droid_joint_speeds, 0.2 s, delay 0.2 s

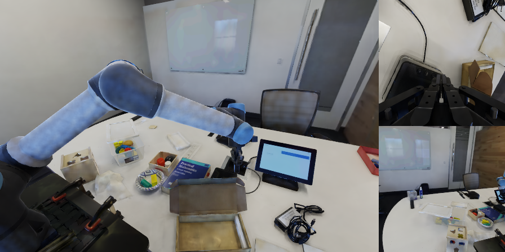R joints -221 -31 59 -108 -113 22, 474 608 150, 19 -37 -91, 44 -79 42, 1. Camera 541 34 664, -42 78 -46, 88 47 -3

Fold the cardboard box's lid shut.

[0.17, -0.35, 0.71, -0.18, -0.18, 0.25, 1.00]
